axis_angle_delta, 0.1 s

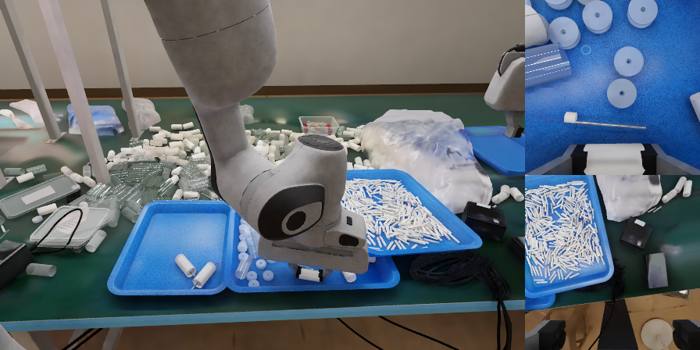R 324 -391 302, -3 0 -100, 0 -100 0, 78. L 261 -43 16, 0 -2 -100, -14 -99 2, 33. Camera -168 14 498, 85 7 -52, 8 -100 0

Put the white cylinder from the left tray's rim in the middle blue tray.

left position: -0.2 0.2 0.3; rotation: 0.10 0.14 -0.99 0.4; gripper: 3.2
